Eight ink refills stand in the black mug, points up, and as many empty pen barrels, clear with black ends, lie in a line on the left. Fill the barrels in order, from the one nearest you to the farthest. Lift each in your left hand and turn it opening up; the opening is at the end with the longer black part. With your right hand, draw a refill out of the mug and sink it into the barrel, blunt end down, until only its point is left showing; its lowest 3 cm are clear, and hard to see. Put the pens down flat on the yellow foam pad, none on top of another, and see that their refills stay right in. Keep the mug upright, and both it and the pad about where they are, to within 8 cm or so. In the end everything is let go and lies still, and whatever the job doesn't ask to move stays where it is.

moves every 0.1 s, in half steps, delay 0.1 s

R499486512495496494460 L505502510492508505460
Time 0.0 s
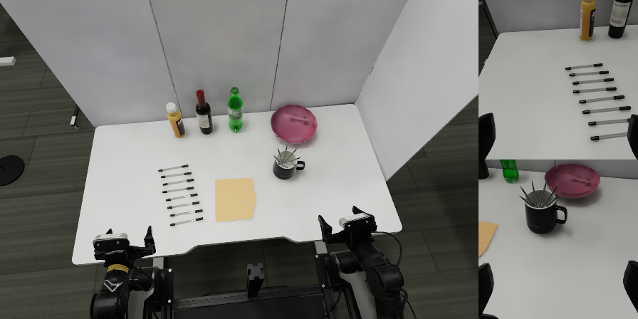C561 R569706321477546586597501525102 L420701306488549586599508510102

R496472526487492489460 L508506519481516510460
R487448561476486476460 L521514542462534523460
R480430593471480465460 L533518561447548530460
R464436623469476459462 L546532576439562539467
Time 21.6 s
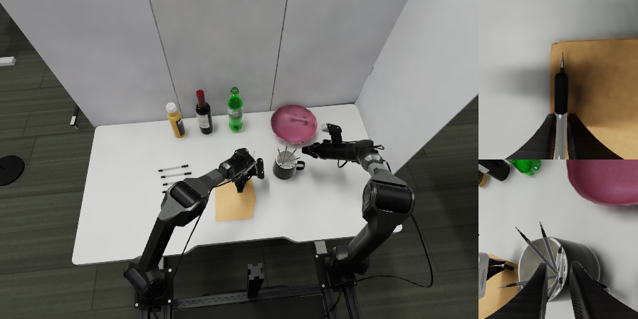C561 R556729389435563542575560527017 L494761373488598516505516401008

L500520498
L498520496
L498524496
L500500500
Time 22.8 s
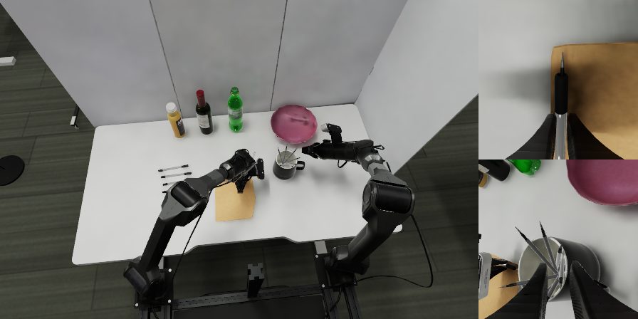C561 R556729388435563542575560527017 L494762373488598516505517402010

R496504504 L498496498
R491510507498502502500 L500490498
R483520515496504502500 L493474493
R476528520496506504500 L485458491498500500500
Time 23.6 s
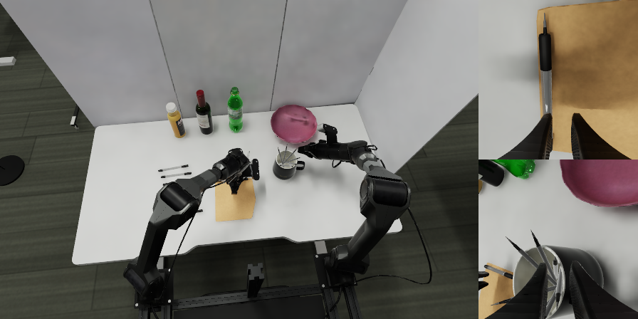C561 R554733391435563543575562521017 L486754368487598513505514401016

R494502501 L367494411485486493505
R494502501 L372504403485486493500
R494502501 L384518404487486493500
R496500502 L393528409489488493500
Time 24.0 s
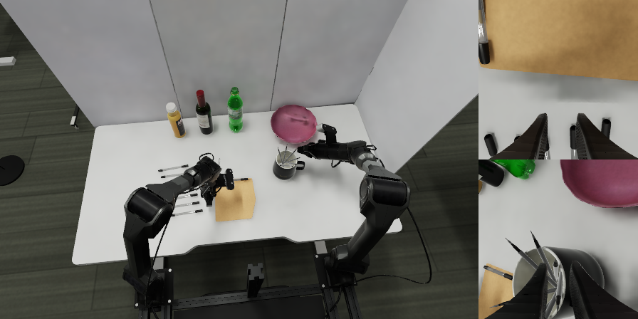C561 R553733392435563543575562522017 L464753352487599502512504401021

L423530431493490493500
L448528452497494494500
L476514478500496496500
L491506493
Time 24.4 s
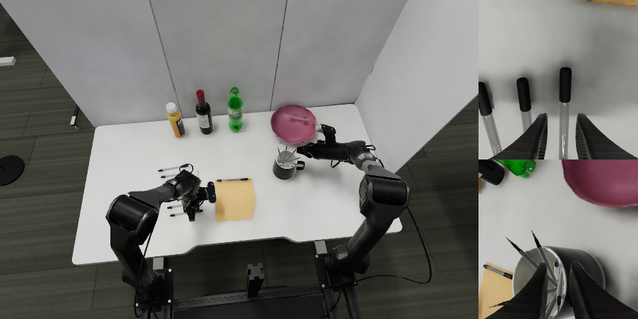C561 R553734391435563543575562522017 L451758341489599496516498401021

L498498500
hold
hold
hold
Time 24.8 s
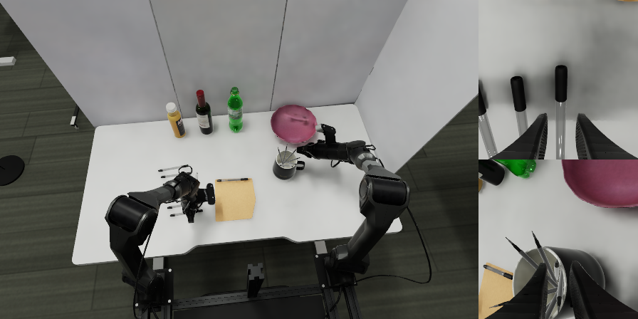C561 R553734392435563543575562523017 L451759340489599497516498401021

hold
hold
hold
hold
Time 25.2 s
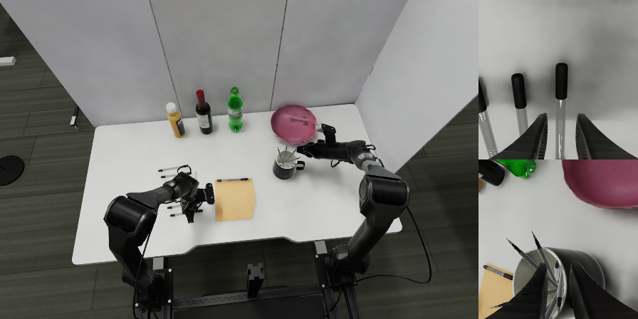C561 R553733392435563543575562523017 L450758340490599497516499401021

hold
R490508505 L500510500500498498500
R481516510 L500518502
R477520514 L500524500
R477520516 L498528500
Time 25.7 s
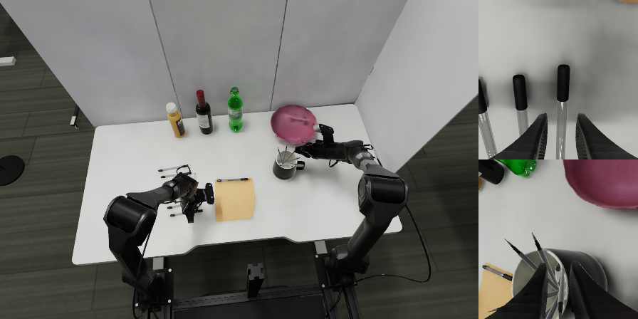C561 R551735392435563542575562523017 L450759341491600498518500402021

R485512513 L498528498
R493506507 L498524498
R500500504500502500484 L498518498498500502479
R502498502500502500484 L498512498498500502479
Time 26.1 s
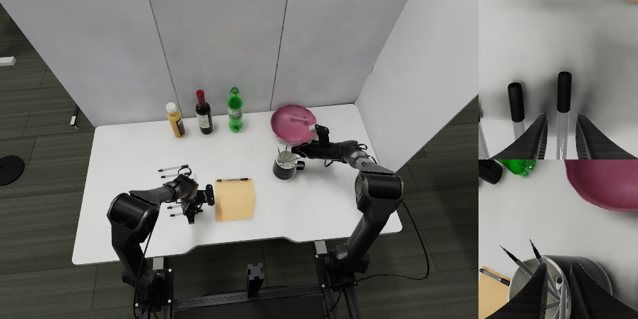C561 R549737394435563542575562523011 L451762341492600498517499402015

R502498502500502500495 L498508498498500502492
L498508498498500502493
L498508498498500502493
L498508498498500502493
R504494502 L498502498
R506490504 L498494498
